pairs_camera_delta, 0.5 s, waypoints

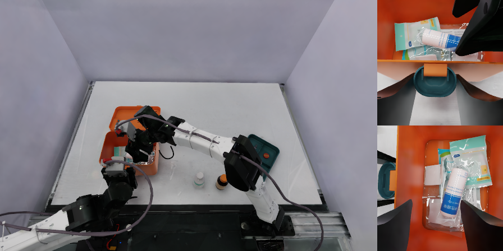R -211 109 783, -78 43 46, -5 -77 64, 59. L -240 176 760, -2 -60 80, 100 -2 1, 49. Camera 839, 2 -56 -83

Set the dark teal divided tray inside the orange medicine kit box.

R: position x=+59 y=-52 z=-28 rotation rx=+4.2 ry=+5.2 rz=+17.8 grip=+1 | L: position x=-2 y=+1 z=+0 rotation rx=-0.4 ry=-1.0 rz=+1.1 grip=-44
